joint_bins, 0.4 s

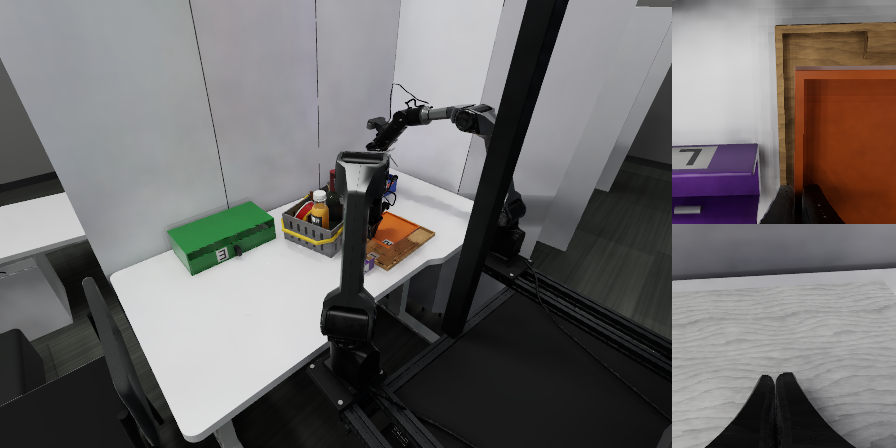R joints 0 118 -95 -2 32 1, 555 -327 177, 65 -2 -76, -4 -100 0, 0. L joints -53 117 -88 1 63 -55, 256 -15 91, 0 -1 -100, 6 -100 1, 3. Camera -306 599 662, 64 -55 -54, -65 -76 0

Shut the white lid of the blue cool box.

128 123 163 126 107 130 0 122 154 116 129 116 121 0
